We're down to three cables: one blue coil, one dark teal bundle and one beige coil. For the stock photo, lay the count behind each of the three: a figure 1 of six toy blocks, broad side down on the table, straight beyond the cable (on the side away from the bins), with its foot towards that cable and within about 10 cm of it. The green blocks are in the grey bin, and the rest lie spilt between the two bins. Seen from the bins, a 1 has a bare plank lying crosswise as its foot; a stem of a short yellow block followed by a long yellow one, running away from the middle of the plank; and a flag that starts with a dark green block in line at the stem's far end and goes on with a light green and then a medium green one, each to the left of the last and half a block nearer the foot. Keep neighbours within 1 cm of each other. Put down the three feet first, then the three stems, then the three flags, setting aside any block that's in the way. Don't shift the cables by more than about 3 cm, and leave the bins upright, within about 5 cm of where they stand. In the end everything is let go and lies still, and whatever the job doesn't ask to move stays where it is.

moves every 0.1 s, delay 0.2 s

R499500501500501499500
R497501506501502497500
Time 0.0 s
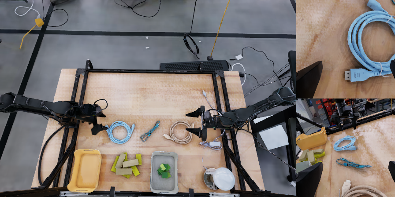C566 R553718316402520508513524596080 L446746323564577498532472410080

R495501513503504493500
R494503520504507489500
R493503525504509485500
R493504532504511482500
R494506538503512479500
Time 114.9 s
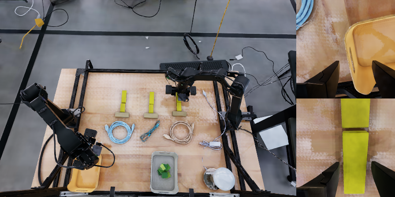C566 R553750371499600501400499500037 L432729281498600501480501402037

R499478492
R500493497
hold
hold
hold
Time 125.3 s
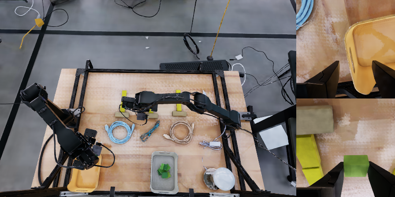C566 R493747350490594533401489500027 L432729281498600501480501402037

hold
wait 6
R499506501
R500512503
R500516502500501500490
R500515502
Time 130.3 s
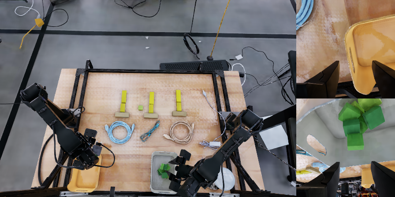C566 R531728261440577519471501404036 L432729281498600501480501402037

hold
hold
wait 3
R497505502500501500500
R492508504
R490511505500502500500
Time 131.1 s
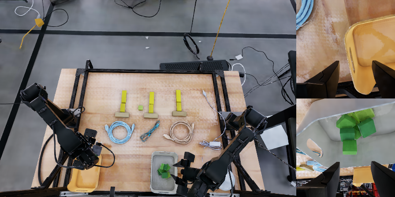C566 R533728260438577518473501404036 L432729281498600501480501402037

R490511504501503500500
R490512504
R490511504500502500500
R490511504
R490511504500502500500
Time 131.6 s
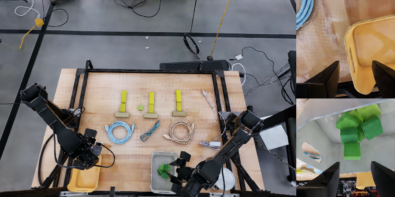C566 R528734262439576521469501405036 L432729281498600501480501402037

R493508502
R493508503
R492510503
R492510503
R493509502
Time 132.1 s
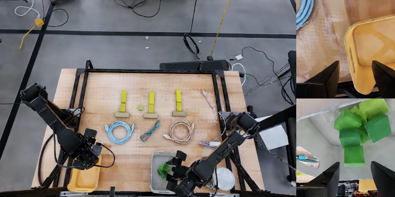C566 R524738264439576521468501405036 L432729281498600501480501402037

R494508502
R495507502
R498504501500501500477
R500501500500500500477
R500500499500500500486
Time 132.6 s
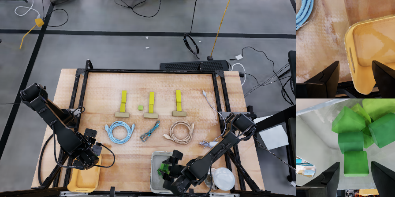C566 R521742265439576522468501405028 L432729281498600501480501402037

R500500500500500500488
R500500500499500500488
R500500500500500500488
R500483500
R500466501
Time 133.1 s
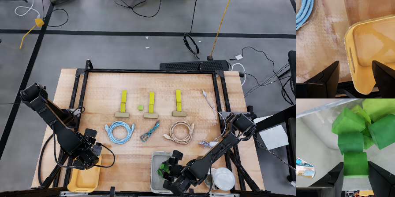C566 R522742265439576521468501405027 L432729281498600501480501402037

R496457508
R492458515
R490459520
R490458522
R494475514
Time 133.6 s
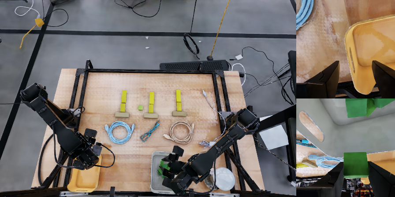C566 R519723269439576522467501405027 L432729281498600501480501402037

R498492505
hold
hold
hold
hold
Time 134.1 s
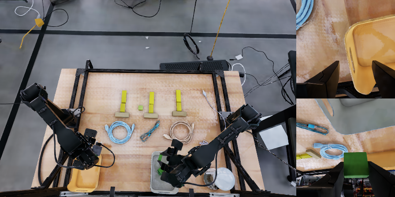C566 R517717273439577522468501405027 L432729281498600501480501402037

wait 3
R498501501499501500490
R495504504495504499490
R490510508490509498490
R485515513485514496490
R480518518481518496490
R477521522478522495490
R475524526475525495490
R473524530472528494490
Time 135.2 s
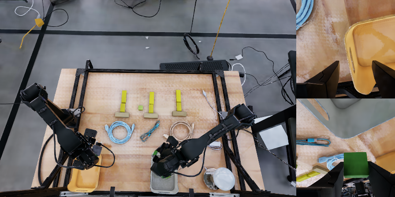C566 R510725280449585515444480420027 L432729281498600501480501402037

R472523534470531494490
R473523538469533493490
R475523541469533493490
R476520544469533493490
R478517546469533493490
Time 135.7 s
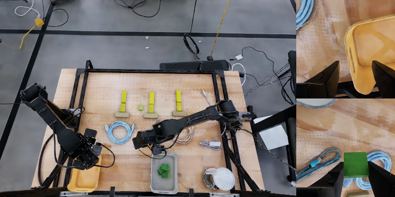C566 R497737299461592494411460478027 L432729281498600501480501402037

R481515547470532494490
R485513546471531494490
R488511543473528494490
R491508540476524495490
R493505536479520496490
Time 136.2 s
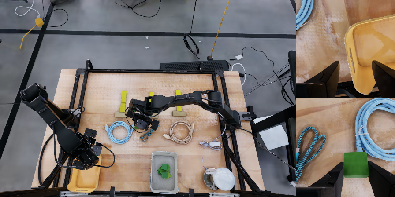C566 R489745322460587470415476547027 L432729281498600501480501402037

R496504530482516497490
R497502523487512498490
R498501513493507498490
R499501505497503499490
hold
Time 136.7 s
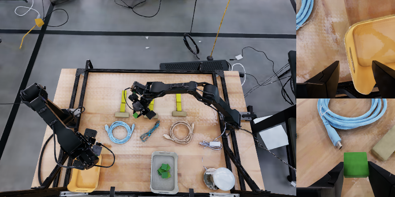C566 R487747336454579460430496571027 L432729281498600501480501402037

hold
hold
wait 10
R500506500
R500511499501500499490
R500515499
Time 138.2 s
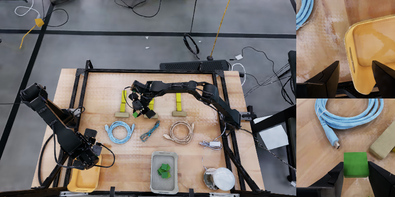C566 R487747336454579459430496572027 L432729281498600501480501402037

R499515500
R499515500501501499490
R500510501
R500506501
R500505500
